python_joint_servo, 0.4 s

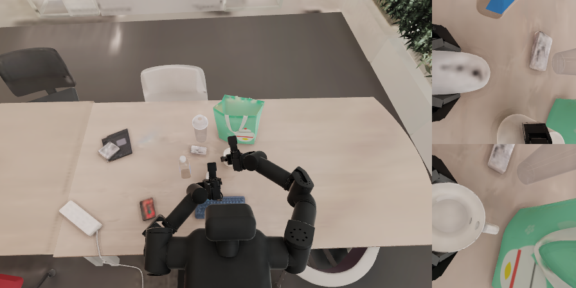R joints -63 -26 78 -77 -101 34 -48, 574 -56 88, 55 12 -83, 21 -98 1, 84. L joints -17 16 -40 -101 73 40 74, 443 54 43, 56 7 -82, 12 -99 -1, 59. Camera -124 45 1414, 51 -1 -86, 0 -100 1
right.servo_j([-1.096, -0.446, 1.359, -1.345, -1.760, 0.588, -0.831])
right.gripper.move(0.084)
left.servo_j([-0.304, 0.284, -0.694, -1.762, 1.282, 0.700, 1.289])
left.gripper.move(0.059)

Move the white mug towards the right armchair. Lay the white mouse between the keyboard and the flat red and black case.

right.servo_j([-1.156, -0.486, 1.305, -1.432, -1.851, 0.646, -0.921])
right.gripper.move(0.043)
left.servo_j([-0.222, 0.407, -0.637, -2.042, 1.449, 0.735, 1.462])
left.gripper.move(0.018)
